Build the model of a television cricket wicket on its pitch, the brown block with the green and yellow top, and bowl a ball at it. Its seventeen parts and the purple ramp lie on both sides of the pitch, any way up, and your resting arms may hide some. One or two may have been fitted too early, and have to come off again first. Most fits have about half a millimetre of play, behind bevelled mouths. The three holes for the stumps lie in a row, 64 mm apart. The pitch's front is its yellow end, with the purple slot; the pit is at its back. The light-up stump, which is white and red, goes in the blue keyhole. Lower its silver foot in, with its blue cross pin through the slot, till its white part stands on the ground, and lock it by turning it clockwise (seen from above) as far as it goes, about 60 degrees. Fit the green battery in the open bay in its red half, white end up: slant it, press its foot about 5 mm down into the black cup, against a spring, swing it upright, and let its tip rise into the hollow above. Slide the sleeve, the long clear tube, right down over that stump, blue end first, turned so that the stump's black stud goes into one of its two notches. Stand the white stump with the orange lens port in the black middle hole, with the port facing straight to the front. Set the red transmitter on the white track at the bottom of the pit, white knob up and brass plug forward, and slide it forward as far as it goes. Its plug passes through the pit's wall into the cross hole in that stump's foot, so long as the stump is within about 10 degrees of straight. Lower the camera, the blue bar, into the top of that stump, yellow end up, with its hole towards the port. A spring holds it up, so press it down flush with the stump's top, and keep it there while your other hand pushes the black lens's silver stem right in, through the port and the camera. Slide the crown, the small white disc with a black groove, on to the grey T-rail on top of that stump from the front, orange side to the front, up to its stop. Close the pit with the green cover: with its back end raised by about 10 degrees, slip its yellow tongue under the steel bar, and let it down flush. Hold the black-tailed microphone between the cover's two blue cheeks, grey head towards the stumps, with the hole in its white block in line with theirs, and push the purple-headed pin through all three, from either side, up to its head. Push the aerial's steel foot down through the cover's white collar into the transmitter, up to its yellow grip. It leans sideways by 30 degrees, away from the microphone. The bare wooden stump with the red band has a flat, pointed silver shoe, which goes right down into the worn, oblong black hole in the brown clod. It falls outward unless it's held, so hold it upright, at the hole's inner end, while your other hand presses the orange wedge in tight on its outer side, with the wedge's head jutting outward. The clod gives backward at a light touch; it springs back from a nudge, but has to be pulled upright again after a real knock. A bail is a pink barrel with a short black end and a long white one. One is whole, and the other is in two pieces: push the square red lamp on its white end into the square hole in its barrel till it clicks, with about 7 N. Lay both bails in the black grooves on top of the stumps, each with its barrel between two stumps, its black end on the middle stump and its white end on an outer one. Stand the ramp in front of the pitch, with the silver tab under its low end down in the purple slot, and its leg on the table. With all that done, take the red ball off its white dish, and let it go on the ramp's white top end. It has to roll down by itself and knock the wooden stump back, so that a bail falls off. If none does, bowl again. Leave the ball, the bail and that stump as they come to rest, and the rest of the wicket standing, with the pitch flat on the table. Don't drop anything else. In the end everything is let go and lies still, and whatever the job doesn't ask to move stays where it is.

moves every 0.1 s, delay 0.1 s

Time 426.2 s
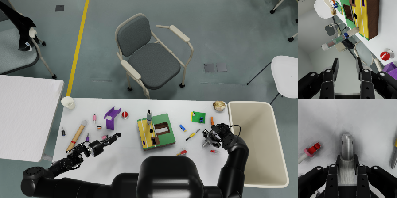C566 R593841327500600500434500575029e592724295 L453791327574532558549415484038e382723258

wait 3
R501488500 L514496497500501499500
R501476500 L529492494500502499500
R502480503 L524492495
R499484506500502500490 L523491496500503498500
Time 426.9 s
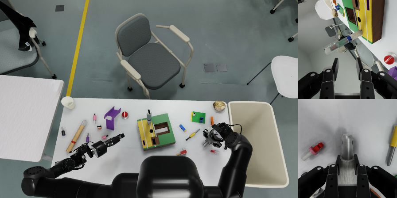C566 R593835327499600500434499575029e594718295 L461790326576532557548414484038e382725259

R494484507500504501490 L529490496500503498500
R491481513501505502490 L537486494501504497500
R494487509500503502490 L525490496501503498500
R491483508501506503490 L525490496501504496500
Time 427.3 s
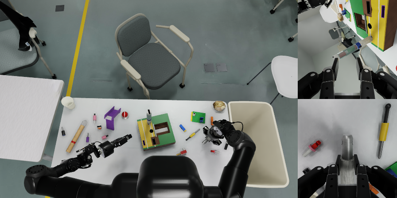C566 R590829330497600500438498578029e595713296 L472786324579530554546413481038e383727261

R486476508501510504490 L530490496502505495500
R483471512501510505490e499476503 L537488494503506494500
R489479509500507503490e495482504 L526492496502504496500
R490479508500506502490 L527492495503504495500
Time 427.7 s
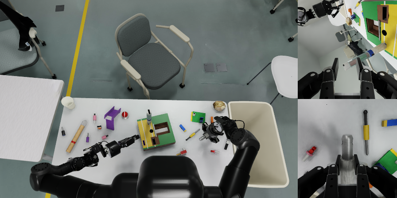C566 R585820333491600501449495586029e596706296 L483782322584523549539411476038e386733264

R486475505500509504490 L532491494504505494500
R485471508501511505490 L537490492505505492500
R491479506501508503490 L526493495504504494500
R491481505500508503490e496482501 L526493493503503495500
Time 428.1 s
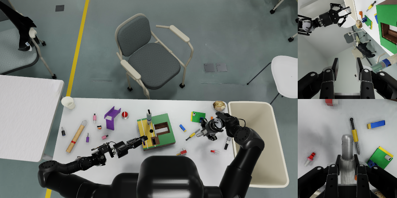C566 R579811335486599503460492591029e596700296 L495779320588514545530410469038e391740267

R489477504499510503490e495479501 L531492492504503495500
R488473507501510503490 L537489489504503494500
R492481505501507503490 L526492493503502496500
R493483504500508503490 L526492492503502496500
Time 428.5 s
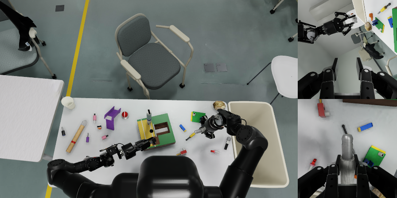C566 R576804336483598504472491596029e596694295 L505777317590507543524410464038e395746269

R491480504499510503490e496484498 L531492492504502496500
R489476505500511504490e495480498 L536489489504502495500
R493483504500507502490 L525491493502501497500
R494484504500508502490 L526492493502502497500
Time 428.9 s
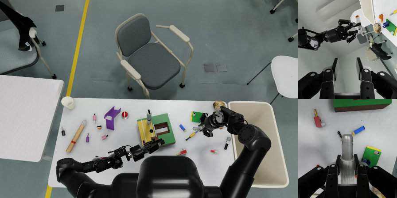C566 R572797337478597506486491599029e595688294 L516774314591500542519411459038e402752272

R493482503499511503490 L531491493504502496500
R490479504500512504490 L536489492504502495500
R488476504499514505490 L536489495503501496500
R486473504498517506490e500483492 L535490497503501496500
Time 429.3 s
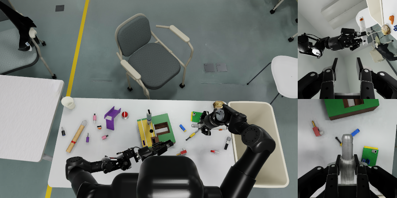C566 R568790339475597508503492600029e596684292 L528771312591494540515412454038e410758274

R485474503498518506490e500483492 L522493498502502497500
R486476502498517505490 L508496498
R484479500498517507490
R483480500498517507490
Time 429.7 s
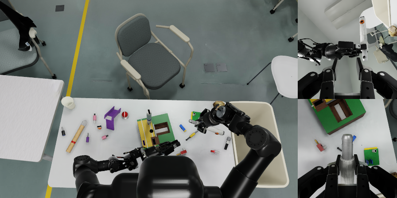C566 R561779339469594513532498595029e598678289 L535769311592491539512413452038e417760276

R484483497496517507490
R482484497496516508490
R480487495496516509490
R478487494496516509490
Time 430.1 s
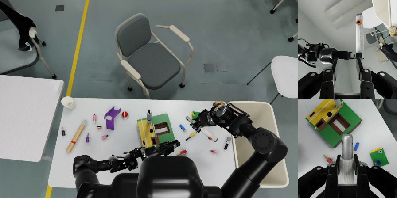C566 R555774338463591516552507585029e600676286 L535769311592491539511413452038e417760276

R476488490495515510490
R474488487495514510490
R477489485496512509490
R480489486497509508490
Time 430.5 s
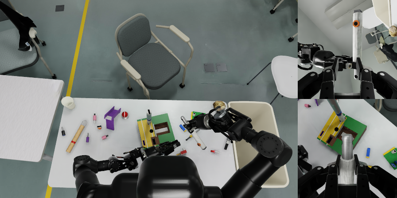C566 R545770334454587519568521570029e603676283 L535769311592491539511413452038e417760276

R484491490498506507490
R487492493499504506490
R490493494499504505490
R492493495499503504490
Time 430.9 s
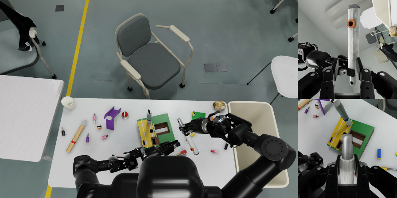C566 R539767330448583520572529563029e605675281 L535769311592491539511413452038e417760276

R493493496499502503490
R494493497499502503490
R494494497500501503490
R494495497500501503490
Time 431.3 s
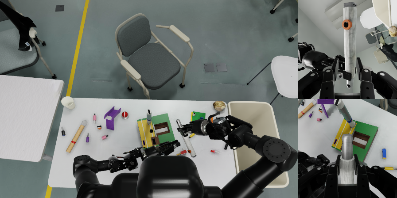C566 R537765328446582520573533560029e606675280 L535769311592491539511413452038e417760276

R494494497500502503490e499496498
R496495498e499496498
R498497499
R499498500
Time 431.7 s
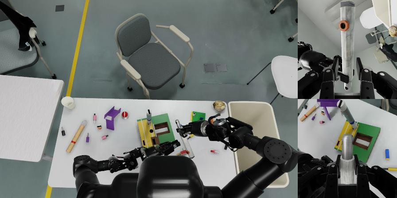C566 R535764327444580521573535559029e606674279 L535769311592491539511413452038e417760276

R499498500
R499498500
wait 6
L509501503
L516501506500499500500
L515499504
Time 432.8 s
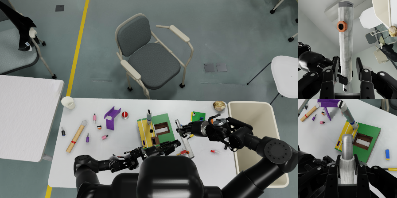C566 R535763327444580521573535559029e606674279 L537769312592491539512413452038e418761277

L512498504
L511499505
L510498505
L509498504
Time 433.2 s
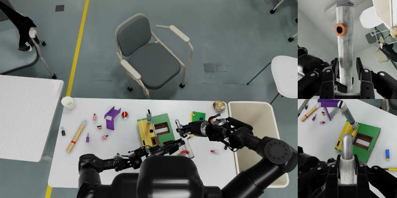C566 R535763327444580521573535559029e606674279 L542769313592491539512413452038e423762278

L506499503
L505499503
L506499504
L507499504
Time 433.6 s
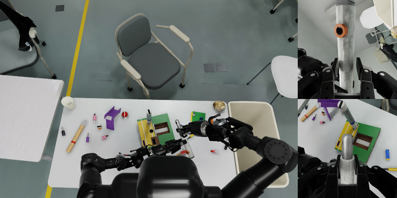C566 R535763327444580521573535559029e606674279 L544769314592491539512413452038e426762279

L506499503
L504499502500499500462
L502499501500499500462
L500501501500499500472
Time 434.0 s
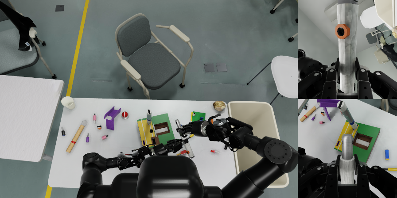C566 R535763327444580522573535559029e606674279 L546768315591490539511413452029e427762279

L500501501500500500472
L500501501500500500472
hold
hold
hold
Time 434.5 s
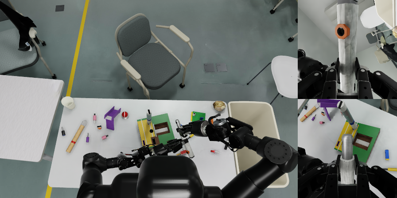C566 R535763327444580522573535559029e606674279 L546768315591490539511413452029e427762279

hold
R499500500499500500514
R499500500499500500509
R500500500500500500507
R502501501
R502501501
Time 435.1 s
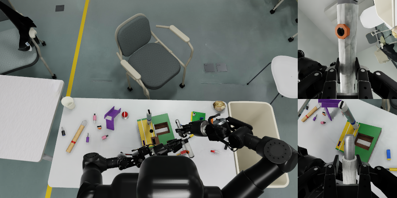C566 R535763327443580521573536558038e606674279 L546769315591491539512413452029e427763279

R502501501
R507493499
R513484496
R515479496
R516478497
R508475500 L495511503493497497490
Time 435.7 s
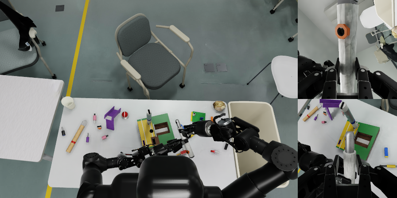C566 R540756325444580521572536559038e609672273 L546769315591491539512413452029e427763278

R501472502 L489523506485495495490
R499482503 L486526506482495494490
R501494503e493490499 L485520506482495493490
R502500501e492490500 L484516506482496493490
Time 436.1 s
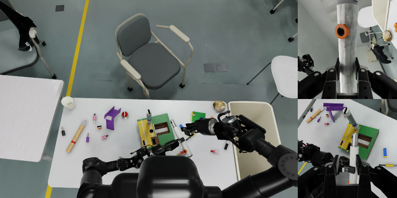C566 R540749325443580521573536559038e611670269 L542776318588493547507404471029e427765274

R501499502 L483514506483497492490e492501491
L482511507484498492490
L483510507484499492490
L484507507484498491490
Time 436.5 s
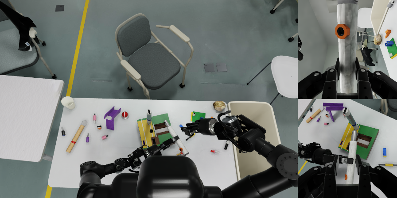C566 R540749325444580521573536559038e608667269 L534781321585495552494400500029e424766269

Re492492501 L485507505484499490490
Re491490501 L486506504484500489490
L485506506484499490490
L487505505485500490490
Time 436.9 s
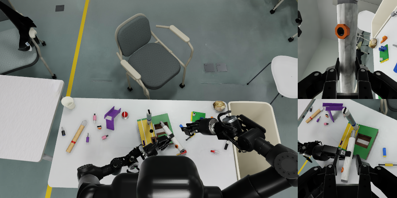C566 R540749325444580521573536559038e607665269 L530783323584495554481404521029e422767266

L488505504485500489490
L487505505485500488490
Re494494501 L488504505485501488490
Re493493501 L488504506485500489490
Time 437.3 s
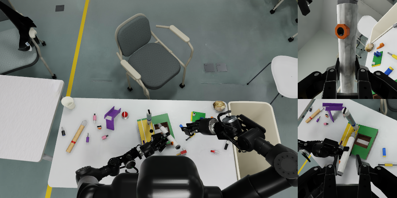C566 R540749325444580521573536558038e606665269 L525785325584493555465416542029e421767264

L488504506486500489490
L489505505486500488490
L489505506485500488490
L490505507485500488490
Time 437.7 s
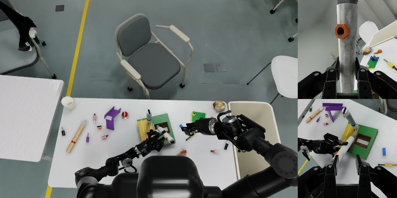C566 R540749325444580521573536559038e605663269 L520787328582490557451438561029e421767263

L489504508485500488490
Re494495501 L488505509485500489490
Re493494501 L487506510485499489490
L485508513485498490490
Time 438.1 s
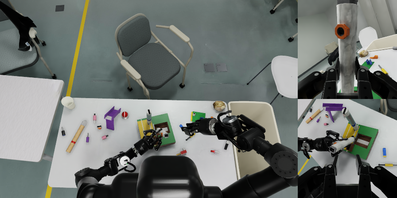C566 R540749325444580521573536558038e604663269 L516788332580489559442460571029e421767262

L484508514485498491490
L482509515486497493490
L483507515489497495490
L486506512491497496490
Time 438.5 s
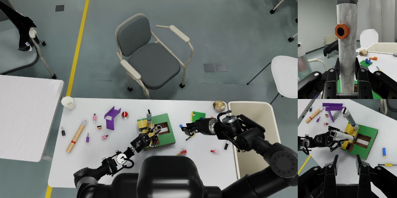C566 R540749325444580521573536559038e603662269 L509792337576493564436484575029e420767262

L491504508494498498490
L493504506496499499490
L493503506497498499490
Re495496501 L492503507497498499490
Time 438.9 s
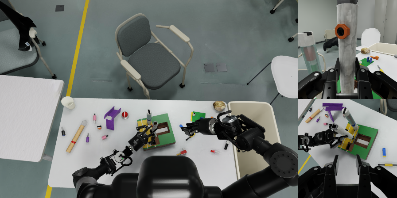C566 R540749325444580521573536559038e603662269 L506794340574496567433493574029e418767263

Re494496501 L493503505497499499490e496497505
L494503504497499500490
L495501505498499500490
L495501505498499499490
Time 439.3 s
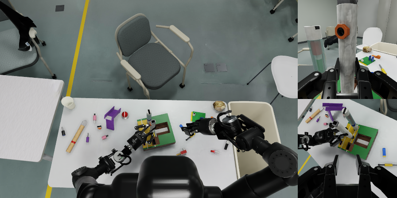C566 R540749325444580521573536559038e602661269 L503796342572499569431498572029e417766263

L495501505498499500490
L497500503
L499498502
L499499502
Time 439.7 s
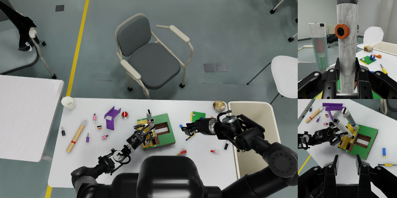C566 R540749325444580521573536559038e602661269 L502797343572501570430500572029e417766263

L499499501
L499498501
L500498501
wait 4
L498502501500499499490
L498505501
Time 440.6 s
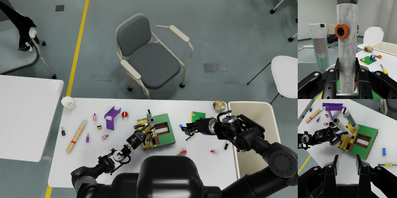C566 R540749325444580521573536559038e602661269 L502797344571500570430500571029e417766264

L500506500
L501506499
L501506499
L501507499
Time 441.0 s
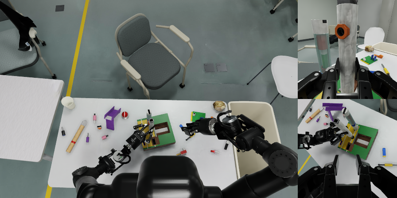C566 R540749325444580521573536559038e602661269 L502799344571499570430500571029e419766264

L500507500
L500508500
L500506500
L500502500
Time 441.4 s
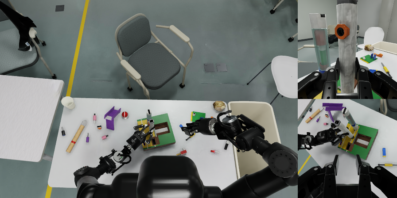C566 R540749325444580521573536559038e602661269 L502801344571500570430500571029e420767264

hold
hold
L500506501
L500512501
L500514501
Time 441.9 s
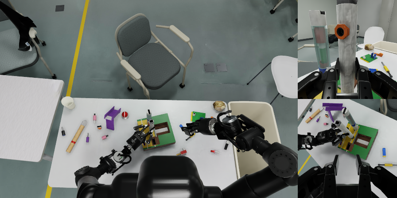C566 R540749325444580521573536559038e602661269 L502802344571500570430500571029e421767264

L500511502
L500509502
L500507502
L500506501
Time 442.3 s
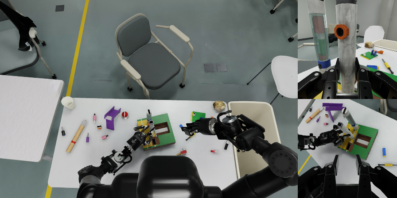C566 R540749325444580521573536559038e602661269 L502807344571500570430500571029e424768265

L500505501
L499506501
L499507500
L499505500
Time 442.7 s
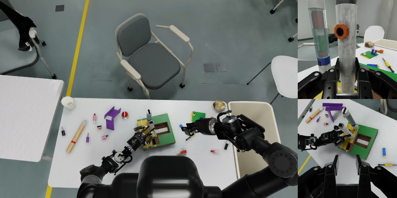C566 R540749325444580521573536559038e602661269 L502809344571499570430500571029e427768266

L499505500
L499505500
L499505500
L498505500
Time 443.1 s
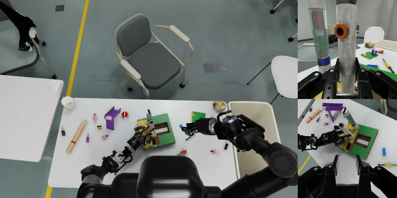C566 R540749325444580521573536559038e602661269 L502809344571498570430500571029e427769266

L498505500
L498505500
L498505500
L498505500
L498505500
L498505500
L498505500
L498505500
L498505500
L498507500
L498510500
L498510500
L498509500
L498509500497499502490
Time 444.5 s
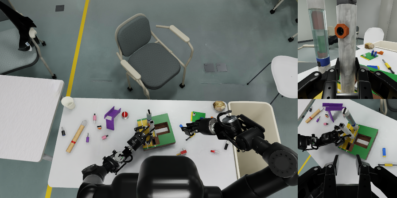C566 R540749325444580521573536559038e602661269 L502808344572497570430500572029e429769266

L498509500497499502490
L497509499
L497509499
L497509499
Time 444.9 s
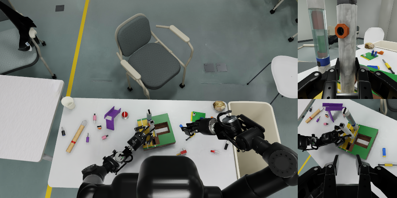C566 R540749325444580521573536559038e602661270 L502808344571497570430500571029e428769266

L497509499
L497509499
L497509499
L497509499
L497509499
L497509499
R501515496503494500492 L498505500499499501490
R502529492506488501492 L499501501500500500490
R502536486505487501495 L499502501500500500514
R502535485506487501500 L499503501500499501510
R501528487504490501500e508518510 L499502501499499501507
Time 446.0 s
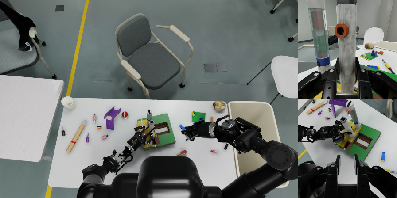C566 R541761322440577519560528575030e604667274 L502809345571497571429500571037e428769266

R502527487504489500500e507519510 L492500490
R501529488507485500500 L481502480
R501530487507484499500 L473505476
R501529486507484499500 L472504475498499502500
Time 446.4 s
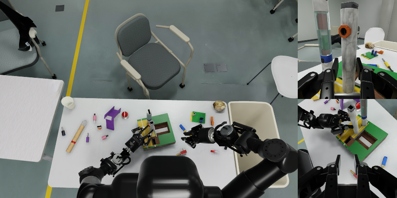C566 R541772317437576514543520588030e605673279 L496808339571497571429500571038e422768262

R501523489505486499500 L469499480497498504500
R502519492504488498500 L466495483496498505500
R501516494505489498500 L463492486496498505500e465483475
R500509496502494499500 L477497491497499503500e481490482
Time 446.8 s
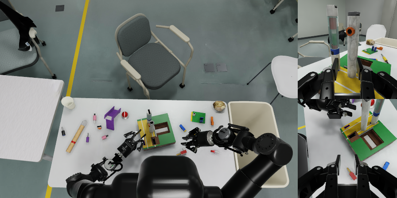C566 R541779314436576508527512596030e603677284 L486806334569502573427500569038e411764255

R501508496502494499500 L479496490497500503500
R501510496504491499500 L474489491496499504500
R501513495504490498500 L464487492495498506500
R501509497502493498500 L474493492496499504500
